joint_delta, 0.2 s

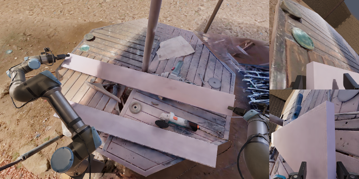R joints -113 -140 -72 -72 152 -42, 712 -494 97, 27 85 -45, 32 -52 -79, 52. L joints -25 -159 -43 -97 21 72, 688 870 51, 79 -55 -29, -21 -67 71, 67. Camera 94 -50 1015, 46 21 -86, 41 -91 0

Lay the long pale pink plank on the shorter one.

R500500497502500500496 L499500500502500499496
